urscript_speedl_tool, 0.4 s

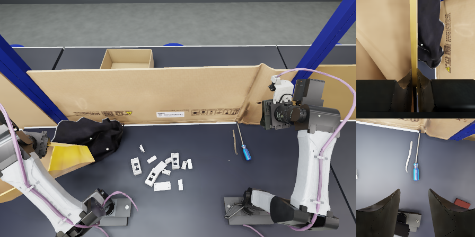R 334 596 360, -8 78 62, 99 -3 16, 46. L -441 566 254, -47 78 41, 11 -41 91, 5. Camera 922, 0 85 53, 100 0 0

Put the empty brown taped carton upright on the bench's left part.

speedl(in_tool([0.000, 0.000, 0.000, 0.00, 0.00, 0.00]), a=5) # right
rq_move(116) # right
speedl(in_tool([0.068, -0.079, 0.059, 0.26, 0.03, 0.02]), a=5) # left
rq_move(255) # left
